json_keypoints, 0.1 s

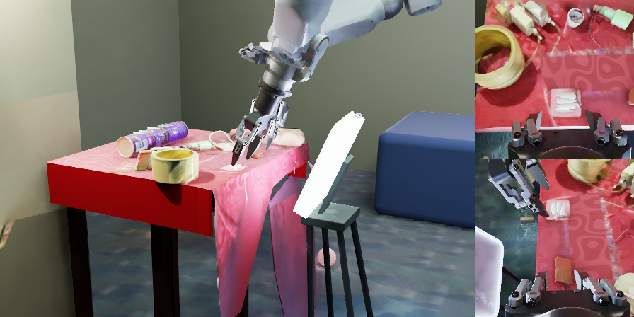R 577 -25 28, 1 53 -85, 100 -3 -1, 39. L 555 113 27, 43 0 -91, -2 -100 -1, 65. Camera -10 1180 347, 46 -85 -26, -88 -47 0
{"right": {"points": [576.2, -88.1, 130.3, 547.8, -24.3, 28.4, 606.8, -25.9, 28.0]}, "left": {"points": [504.3, 113.1, 135.2, 554.4, 70.6, 26.2, 556.1, 155.5, 27.0]}}

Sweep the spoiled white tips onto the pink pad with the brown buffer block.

{"right": {"points": [578.2, -115.0, 168.2, 550.1, -50.7, 66.4, 609.8, -52.4, 66.4]}, "left": {"points": [483.0, 110.1, 174.8, 533.4, 65.8, 66.4, 535.8, 151.8, 66.6]}}
